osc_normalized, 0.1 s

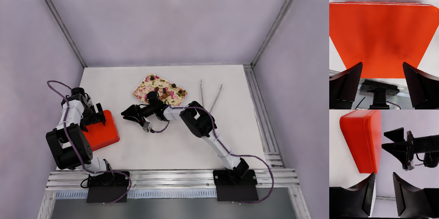R 307 242 96, -46 88 -7, -2 7 100, 40. L 253 393 93, 16 7 -98, 39 -92 -1, 88. Camera -158 17 966, 50 1 -87, -1 -100 -2

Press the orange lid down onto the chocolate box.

[0.000, 0.000, 0.000, 0.000, 0.000, 0.000, 0.16, -0.002, -0.001, 0.050, 0.001, -0.003, 0.000, -0.87]
